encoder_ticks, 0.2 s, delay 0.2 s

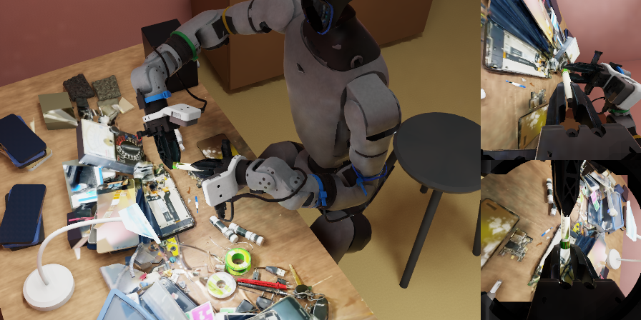R joints -50 -47 44 20 8 -26 63, 291 -66 99, 2 72 -70, 79 42 45, 14. L joints -5 3 -2 -25 -96 53 40, 258 -22 113, 60 -72 -34, 2 -42 91, 8. Camera 503 693 983, -28 -60 -75, -91 42 1
1481,1508,2548,2272,2143,1754,2764,14,1992,2086,2027,1761,953,2652,2502,8

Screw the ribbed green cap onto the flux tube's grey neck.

1477,1516,2547,2283,2145,1744,2771,0,1964,2183,1965,1716,1171,2687,2316,0
